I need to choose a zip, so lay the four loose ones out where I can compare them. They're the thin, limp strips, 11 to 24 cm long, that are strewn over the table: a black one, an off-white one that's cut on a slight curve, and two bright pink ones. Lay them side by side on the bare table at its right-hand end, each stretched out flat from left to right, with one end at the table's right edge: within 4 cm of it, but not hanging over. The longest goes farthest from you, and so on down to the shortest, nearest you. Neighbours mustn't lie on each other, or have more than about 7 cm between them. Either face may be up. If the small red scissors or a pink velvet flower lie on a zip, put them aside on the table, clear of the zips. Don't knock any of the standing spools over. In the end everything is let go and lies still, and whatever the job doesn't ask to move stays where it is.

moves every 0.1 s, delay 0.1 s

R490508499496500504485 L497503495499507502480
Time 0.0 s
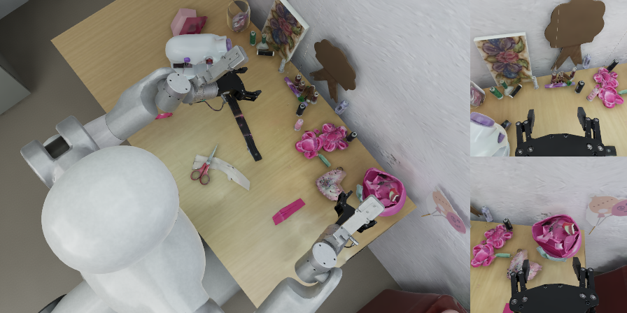C576 R583791289558559557571497430071e498780193 L512790373573558537548495412071e397780320

R479515498492500508485 L494507490498514505480
R461524499486500514490 L487514487498524510486
R449533498482501519500 L484517481498532513500
R439545488473500523500e564478490 L481518482501535515500e474434577
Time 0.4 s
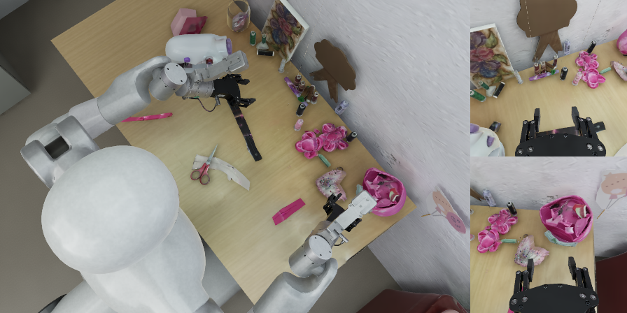C576 R574797290550570551571500430057e501779195 L510794366575565512522493403052e390772333

R426556483467500528500e634417480 L481518481502536515500e490432569
R415564478462499533500e656389499 L480519483505536515500
R415577453452502535500e652377523 L482518483506535514500
R434582427446508532500e619391535 L483517482507535513500
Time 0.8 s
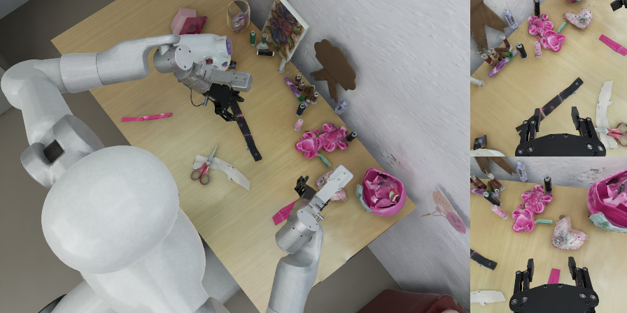C576 R551804303527582550578512438057e524769195 L502802355556580478470495405051e388749358

R456577414446512526500e587410541 L485516481508536511500
R482557421455513517500e557432536 L485516480510536510500
R499532447469510508500e533456528 L486516478511536509500
R513506486490503499500 L487515477511536507500
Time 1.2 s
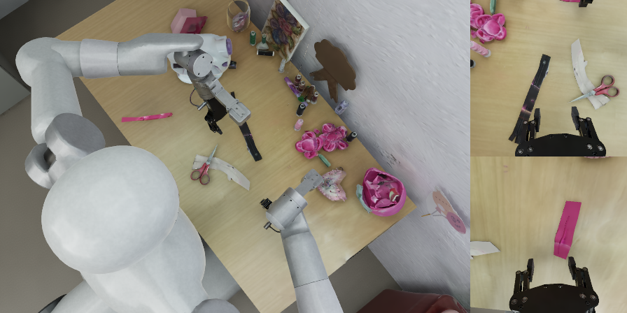C576 R531827282498600499570500429057e550747205 L493811346522592467422496438051e400743367

R504498504 L487516476512537505500e530490511
L486517476513537504500e528488511
Re507487505 L485516477514537503500
Re508484507 L486516475514538500500
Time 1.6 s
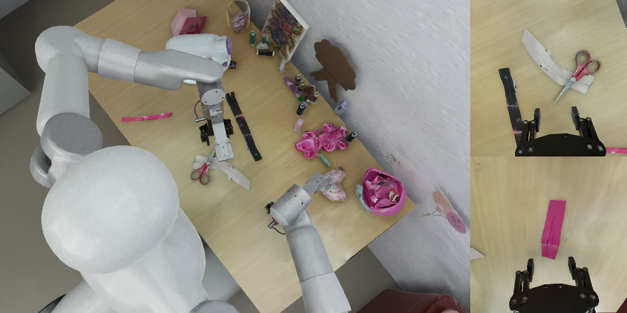C576 R531827283498600499570500429057e553743208 L487817338503597477402498479051e410741370

R505497501 L485516474513538498500
L486513477510531498500e519490505
L489511481508525498500e518486506
Re505488506 L494507491507518498500
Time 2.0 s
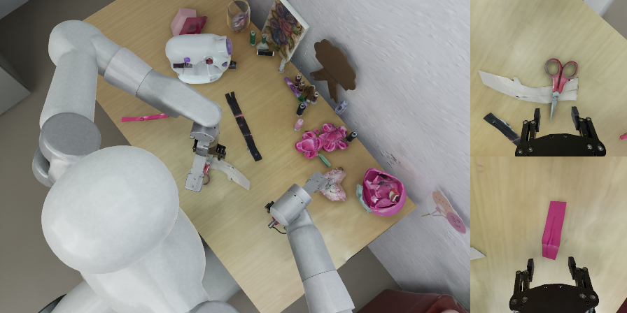C576 R532827283499600499570500429057e555740210 L481824329498600497405499531051e417740371

Re506486506 L496504491504512498500
R503498501 L498502495501506499500
L499500497e505493503
Le505492503
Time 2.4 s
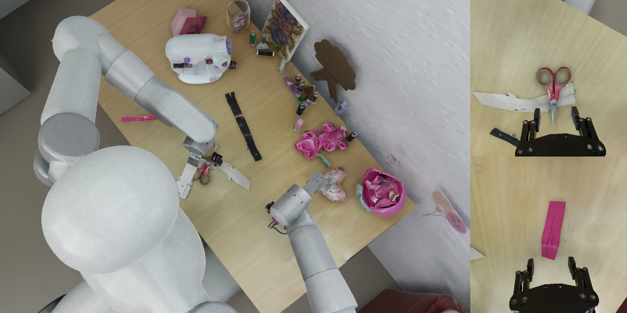C576 R532827283499600499570500429057e556737210 L480825327499600499409500541051e420738372

L502499501
hold
hold
hold
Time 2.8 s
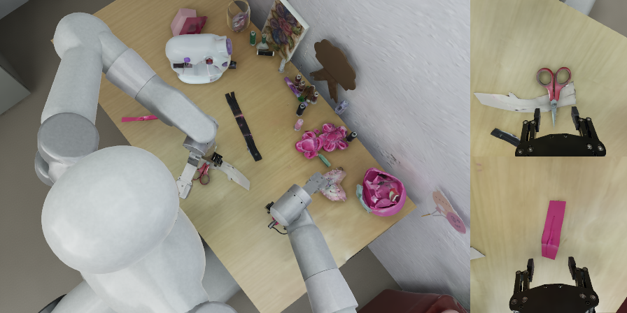C576 R532827283499600499570500429057e556737210 L480825327499600499409500541051e421736373

hold
hold
R502502502500501500485 L499502498
R503503504499503500485 L498503496
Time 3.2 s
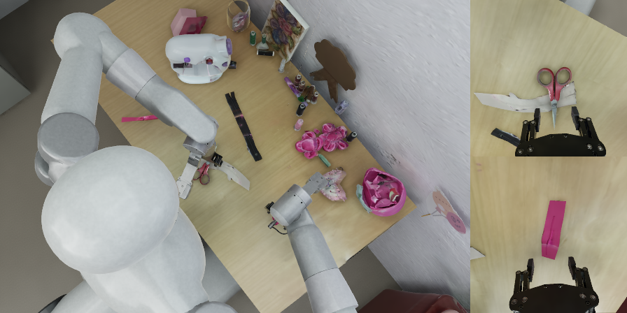C576 R532827283499600499570500429055e556737211 L480825327499600499409500541051e421736373

R504504505499504500490 L497504494
R503503504 L497503494e511488503
R504503504500503500500 L497503494e514485504
R503505504500504500500 L498502498
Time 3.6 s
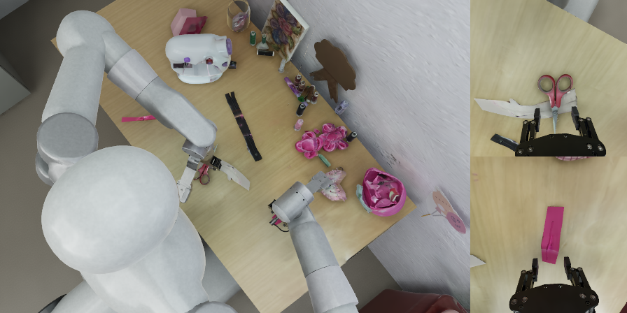C576 R534828284499600498567499426043e556737212 L480827324499600499408500540051e423735373

R503505504500504500500e501498505 L497503495
R502505504500505500500e500500505 L497504494501501499500
R505505504500505500500 L497505494e511492501
R503504503500504500500 L497504495e513488502
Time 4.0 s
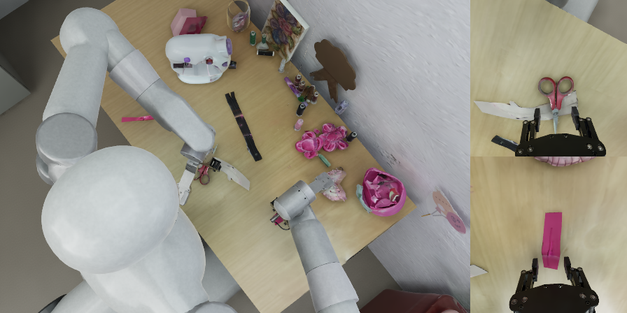C576 R535830286499600498561499421043e556738214 L478828322500600500409500541051e426733373

R499505500 L500503502
R497505499 L501504503
R497505498 L501505504
R497506497 L500505503e507493501
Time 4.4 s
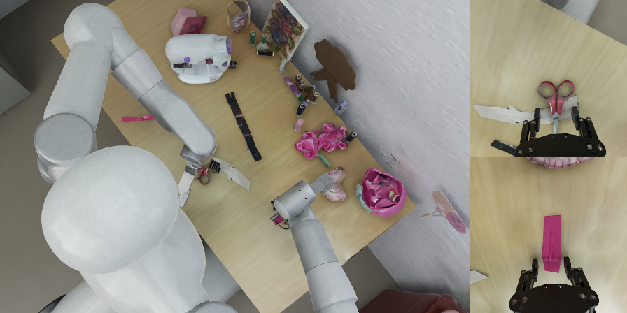C576 R535832286499600498560499420043e555739214 L479829323501600500409501541051e429731374

R497506497 L499506503e508492501
R497506497 L501505505
R498506497 L501505504
R497506497 L501505503
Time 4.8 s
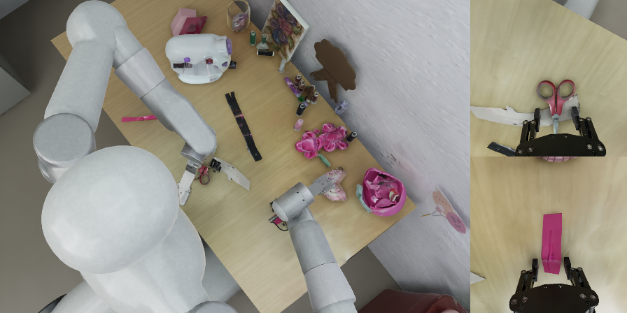C576 R534834285499600498560499420043e555739214 L480832324501600500409500541051e430729374

R497506496 L500506503
R500500500 L500500500
R500500500500500500500 L500500500
hold
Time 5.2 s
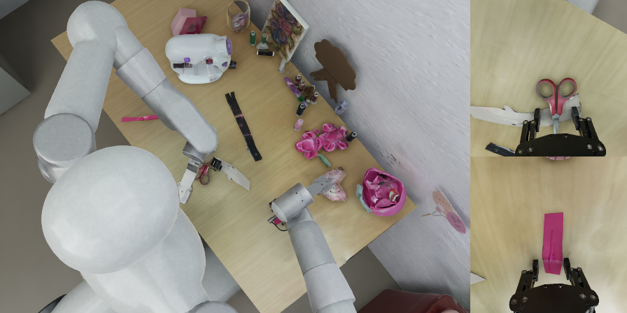C576 R534834285499600499560500420041e555740214 L480832325500600500409500541051e430729374

hold
R500502499
R500504499
R500503499
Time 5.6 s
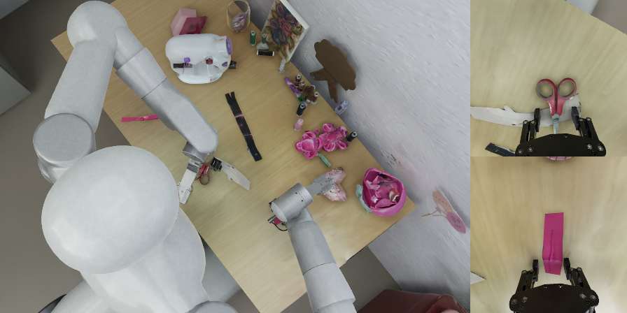C576 R534834286499600499560500420041e555740214 L480833325500600500409500541051e431729374

R500503499
R500503498
R500503498
R500503498
R500503498
R500503498
R500503498
R500503498
R500503498
R500504498500500501487
R500504498500500501487
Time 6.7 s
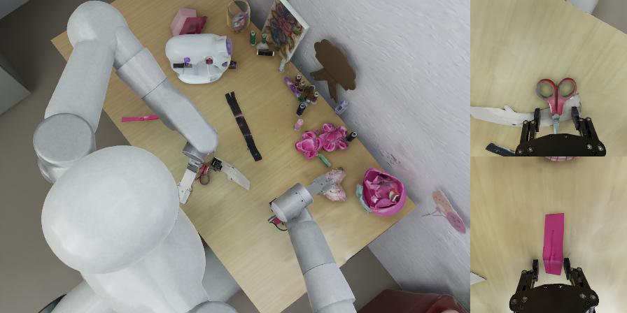C576 R534834286499600500560500420037e555740214 L480833325500600500409500541051e431729374

R500503497500500500485 L500500500500500500460
R499502498500500500491 L500500500500500500460e503496500
R499502498500500500492 L500500500500500500470e503496500
R499502498499500500492 L499500501501500500488
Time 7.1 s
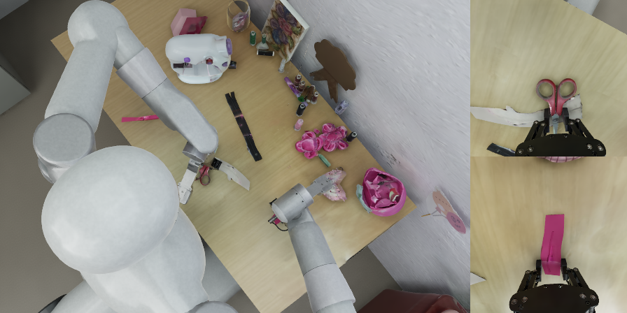C576 R534834286499600500560500420031e555740213 L480832325501600500409501542020e431729374

R499502498 L499500501500499500491
R499502498 L499500500500500500491
R499502498 L499500500500500500491
R499500498 L499495500
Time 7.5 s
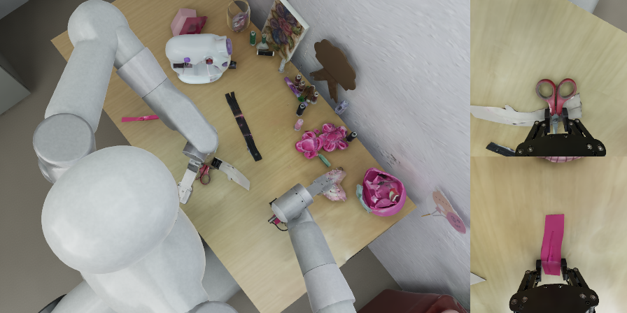C576 R534834286500600500560500420031e555740213 L480832325501600501409500541019e431729374

R499498498 L500490500
R499497498 L500489500
R500497499 L502490501
R502497500 L501491501e503489502
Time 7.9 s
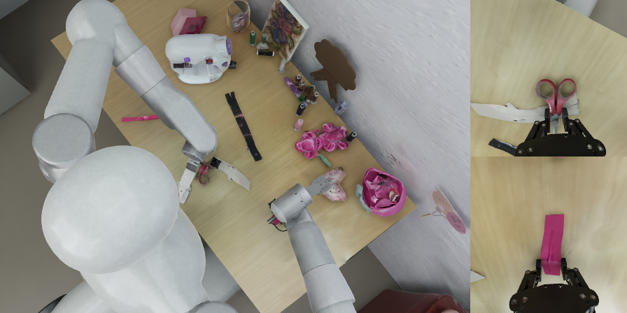C576 R533833285499600499560500420031e555740213 L480829325500600500409500542019e431726374

R502496500 L501491501e504488501
R502496500 L501492501
R502496501 L501493500
R502498501 L501496500
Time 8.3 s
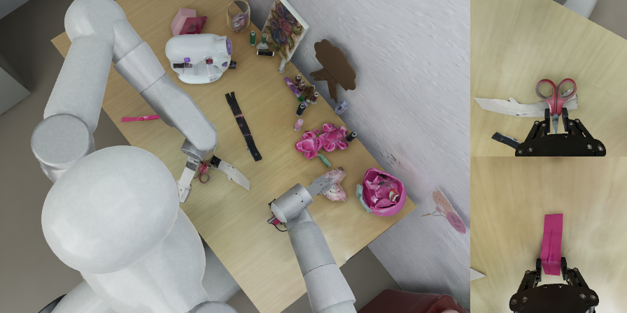C576 R533832285499600499560500420031e555739213 L480826325501600500409500542019e431723375

R501499500 L501498500
hold
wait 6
R494500493501493501506 L500500500500500500506
R488500485501485501500
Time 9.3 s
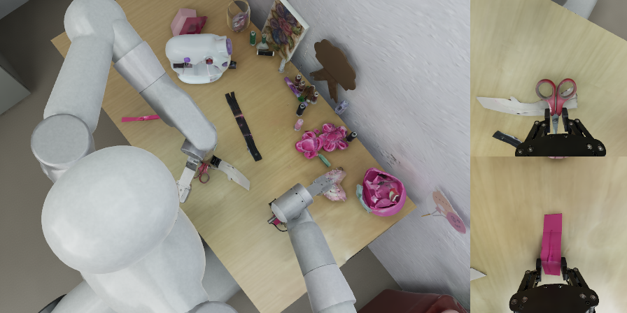C576 R533832285499600500563501423031e555738211 L480826325501600500409501541019e431723375

R478501470500475501500
R470501461500468501500
R466501455499465501500
R467500454499465501500 Le505493500
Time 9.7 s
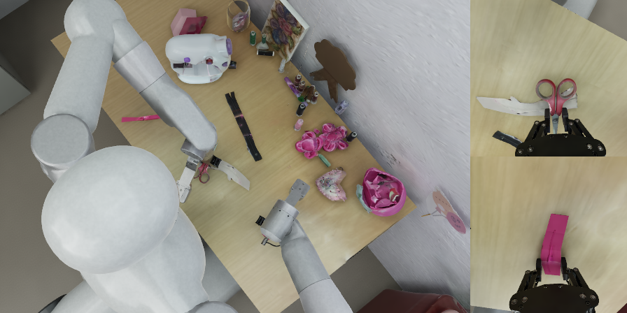C576 R523832271499600500590501457031e555736203 L480826325501600500409501541019e431723375

R475500451499465501500 L502499510500494500500e499491501
R484501447499466501500 L503499521500489500500
R506501450498466501500 L507499538500478500500
R525501454498467501500 L510498549501470500500
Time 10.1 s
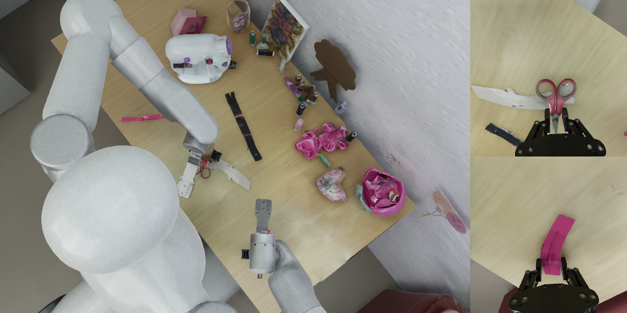C576 R517832253498600500600502508031e553730191 L481825332500600500403500525019e428721375

R540500458499466499500 L511499555501468499500
R547499455498461499500e491454470 L510501553500469499500
R546499455498462499500e487460470 L507509541500474500500
R545499454497462498500e482469467 L505516528500479500500
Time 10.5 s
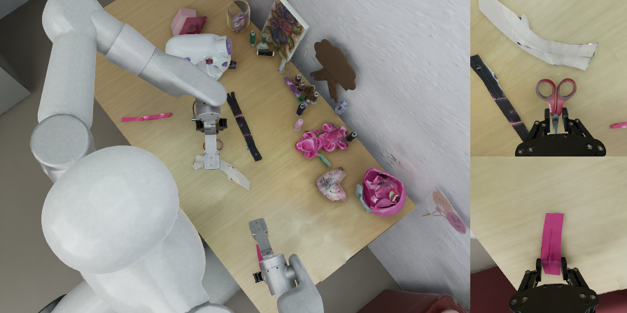C576 R526833245498600502592501538031e550721182 L484825350500600501401500487019e421721376

R537499458496473498500e481481470 L501518512500485500500
R528500465495485499500e482491474 L501516503500490500500
R514500483497498499515 L500509498500496500531
R503500496500501500515 L500503500500499500531
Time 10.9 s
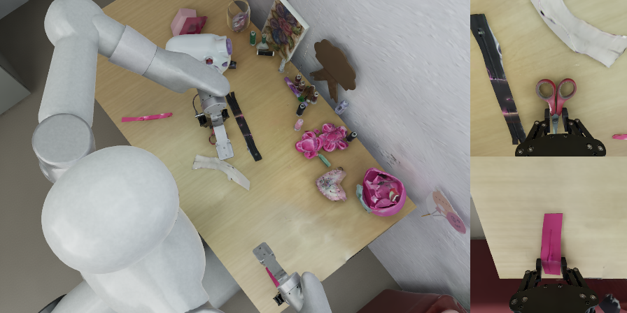C576 R539833233500600499578500563033e545715173 L485831356500600501405500467027e421725376

R498501498500501501511 L501501500500500500523
L501501500500500500506
hold
hold
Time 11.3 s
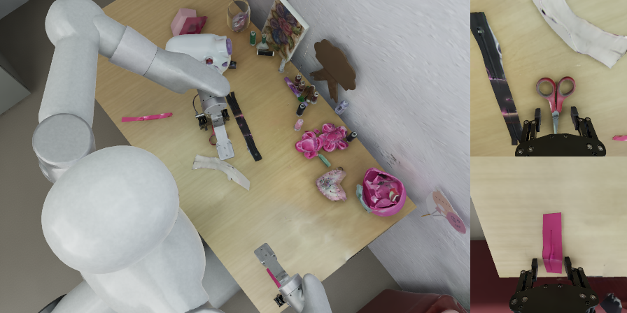C576 R538833233499600499578501562044e544714172 L485831356500600501405500467049e421725376

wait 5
R500487502 L499494500
R499475503 L498488500
R493471527501498499508 L492480502500516500492
R486473549501497499508 L487475505500532500492
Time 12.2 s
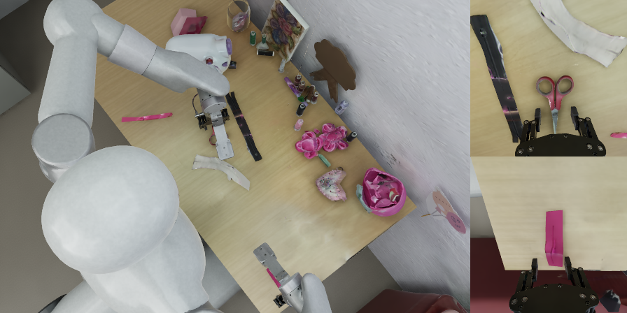C576 R536826235499600497579502561047e545715175 L484827355500600500403500477048e418722376

R480486564501493499506e537514558 L478483509501537500494
R477498566500493499500e534525569 L472491510501538500500
R469506564499494501500 L467498509501538501500
R471506565500493501500 L468501510501537501500
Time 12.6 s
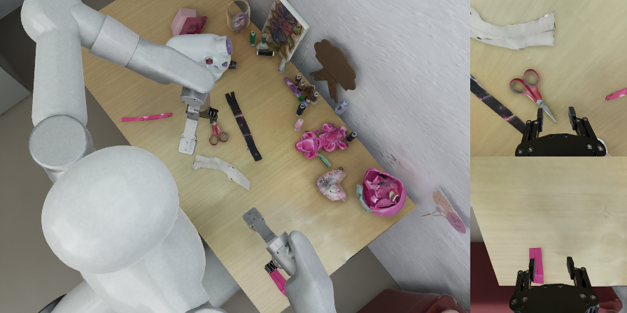C576 R529822261501600497575501566052e555720198 L474823359500600501406500534042e409715376

R472505567500493501500 L468503509500537501500
R473504566500494500500 L468503508500536500500
R474503567501494499500 L468503508500536500500
R479502568501494498500 L468503508500537501500
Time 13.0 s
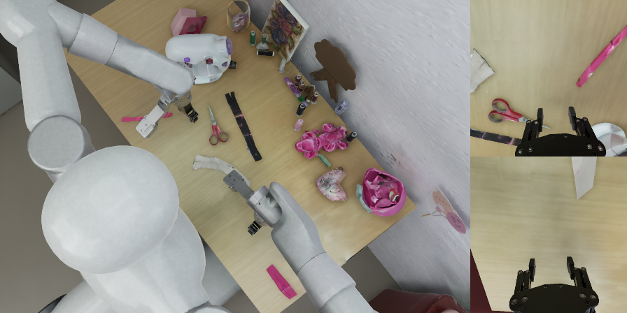C576 R518824287500600497570502571052e558726227 L462824363501600502440499580042e398713374

R481502557500495499500 L474503507501530500500e471505490
R483501546500496500500 L479502504500523500500e475506490
R488501531e487490536 L485502501499516500500
R492500522e490487527 L490501501500510500500
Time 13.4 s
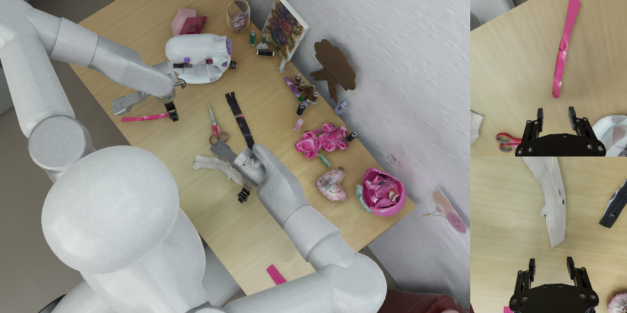C576 R511825305499600496567503574052e553726247 L453825365501600502474499596042e390714371

R500499512 L495500500500505500500
R501499505 L497500499
hold
hold
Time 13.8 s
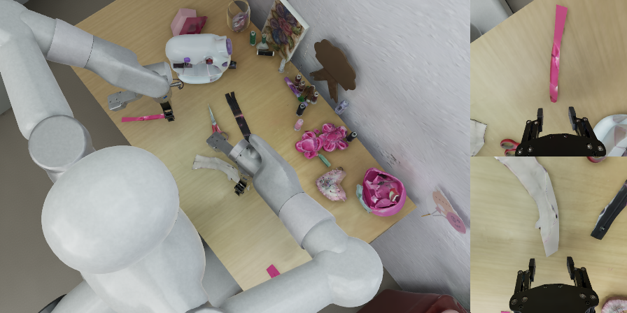C576 R511825308501600497567502575052e551723253 L452825365501600502478499597042e388714370

hold
R499506502500498500485 L495506499501500500481
R497511504500498500485 L491511498501500500481
R497508503500499500490 L492509497500500500487
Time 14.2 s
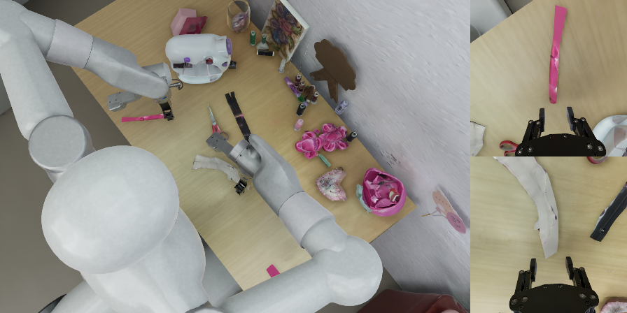C576 R511827309501600497566501576040e550723254 L450827365502600503478498598026e387714370

R497508501e495495510 L495508497
R498510501e495492511 L496510498
R501508503500498498500 L496510498
R500507502 L498508499
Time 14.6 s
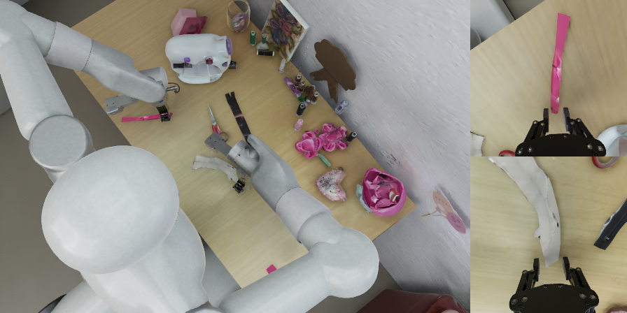C576 R510830309501600497565502576039e549722256 L449830364502600502478498598024e387715369

R499507501 L499508500
R499507499 L500507500
R499506499e497495505 L500506500
R500505500e497493506 L500505500
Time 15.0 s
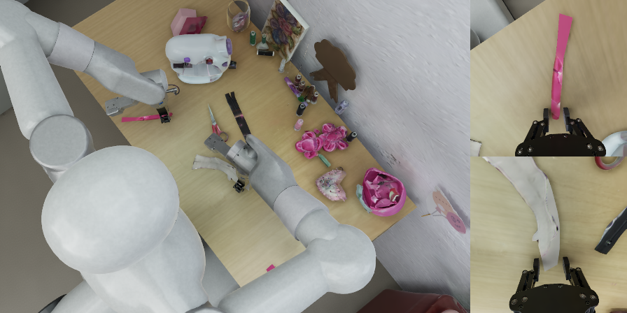C576 R509833310501600497565502576039e548723258 L448833364502600502478498598024e389716370

R502502501 L500504500
R501503500 L500503500
R501503499
R500503499
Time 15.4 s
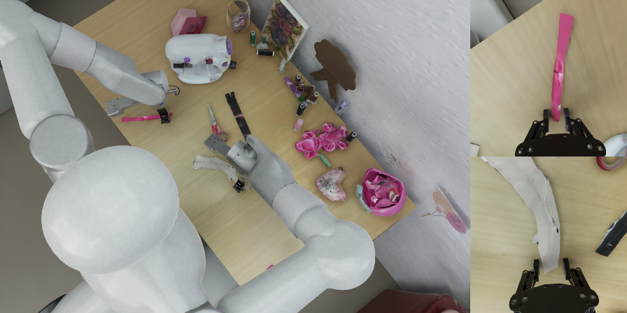C576 R510833310501600497565501576038e547721259 L448834364502600502478498598024e389716370

R500503499
R500503499
R500502498
R500502498
R500503498
R500503498
R500502498
R500502498 L500502501499500500500
R500503498500500500486 L500502501499500500489
R500503498500500500487 L500502501500500500490
R499503497499500501485e499496503 L500501501500500500489
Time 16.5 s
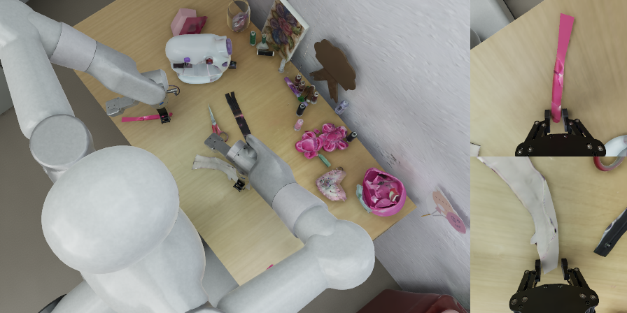C576 R510834311502600498564500577030e547721260 L448834364502600501478499598017e390716370

R499502497499500501492e499495503 L500500500500500500494
R500502497499500500492 L500500500500500500495
R499502497500500500492 L500500500500500500495
R499502497 L500500500500500500495
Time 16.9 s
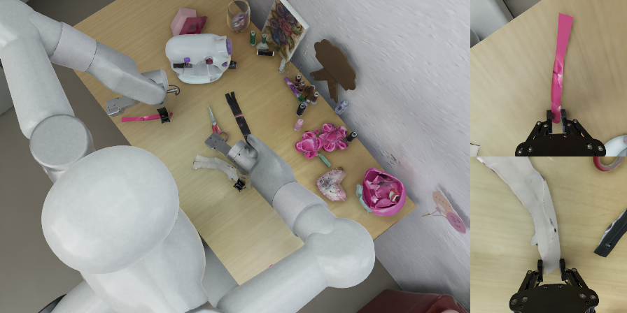C576 R510834311501600498565501576026e547720260 L448835364502600502478499598013e390716370

R499496497 L500493500
R499490497 L500487500
R501491499 L502490501
R502496500e500494501 L503496501
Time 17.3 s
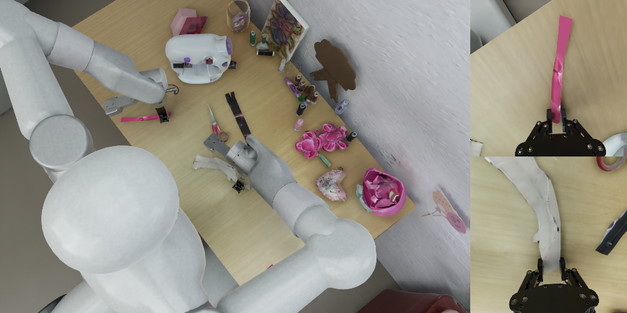C576 R509832310501600497564501577026e547719260 L448832364501600501478499598013e388715370

L502498501
L502498501
L501498501
L501499501
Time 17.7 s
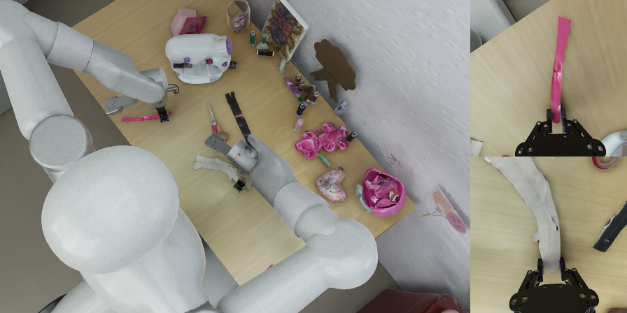C576 R510831310501600497565501576026e547718260 L448832364501600501478499598013e388715370

hold
hold
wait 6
R500500500500500500506 L506501493500507500506
L511503487500515500500
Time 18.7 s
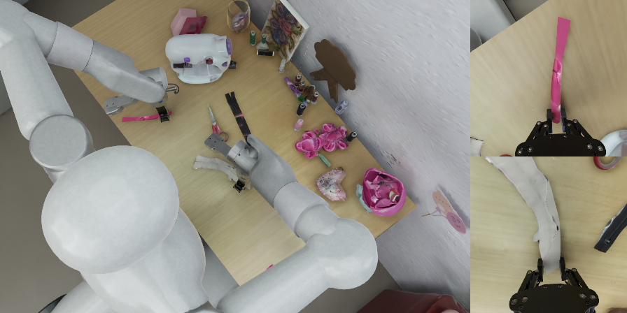C576 R510831310501600497565501576026e547718260 L449832364502600502480498598013e389715370

L520503473499525501500
L524503464499532501500
R510501494500501500500e502491498 L527501460499535501500
R520502488499503500500e507489491 L526501461499535501500
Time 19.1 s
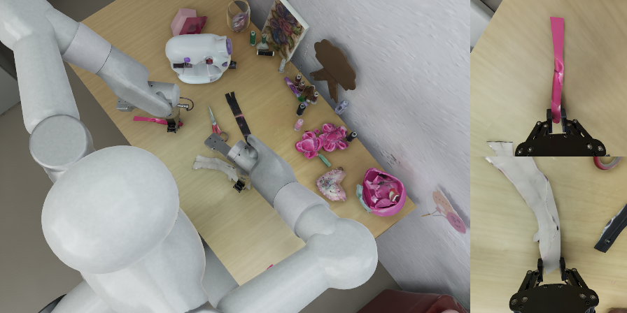C576 R510832309500600497565502576026e548717259 L458832354502600502517498598013e400716374

R541500477499505499500 L529501462499536501500e548505507
R551499469500507500500 L527501462500535501500e552504503
R556499462500508499500 L528501461499527500500
R554499460500508499500 L527500462499521501500
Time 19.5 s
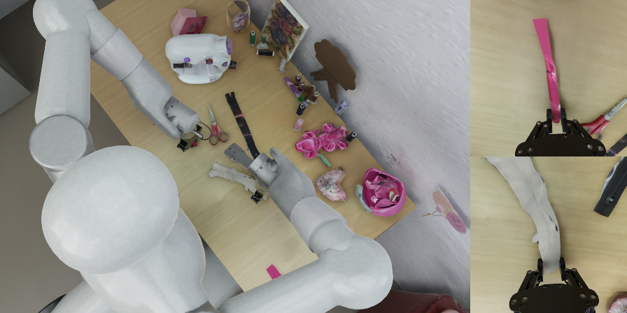C576 R525832300501600497569502572026e553713250 L470832339502600500562499579013e420718376

R548499454500508500500e519496444 L529500465500511500500
R545498450500508500500e516501437 L530501464500503500500
R538500445499508501500 L528502462
R535500444499506501500 L529501462e546509483
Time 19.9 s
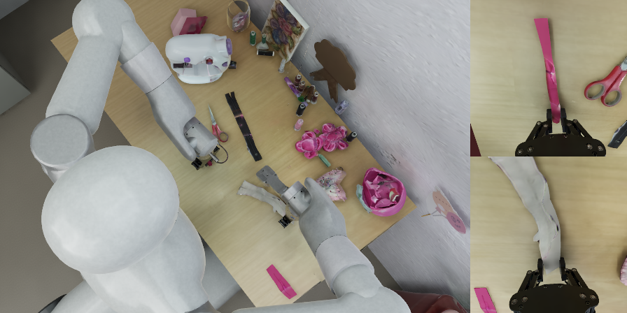C576 R544832282501600497575501566026e559710229 L482832325502600500572499570013e438722373

R536499446500504500500e500498438 L528501462e549502480
R538498447e496503436 L530501466
R530501454500504501500 L526502470
R526502462 L519504474e532498479
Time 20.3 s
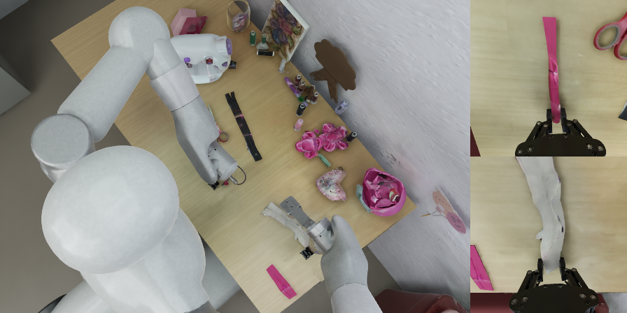C576 R558832261501600497577501564026e559709207 L494832310502600499572499570013e454726366

R520501476e493507471 L512504483e528489483
R515502482e493512474 L510502492
R505503490500502501515 L504502497501500500515
R501502494500501501515 L500501498500500500515e505496497
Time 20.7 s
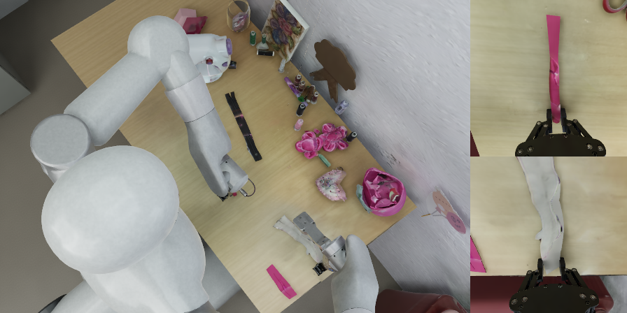C576 R565832251501600497578502563029e557710197 L499833304502600499572499569016e464724360

R500500499500500500511 L499501499500500501511e504496498
hold
L498501500
L498501500
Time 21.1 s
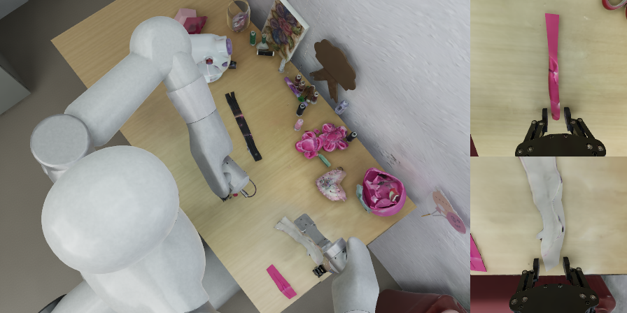C576 R565832251501600497578501563039e557710196 L500833304502600499572499569027e464723359

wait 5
R499488501 L499488501
R498476503 L498477501
R489472524501502500510 L495459508500494498540e492461510
R479474543501504500510e505507514 L489448515500487499540e484448514
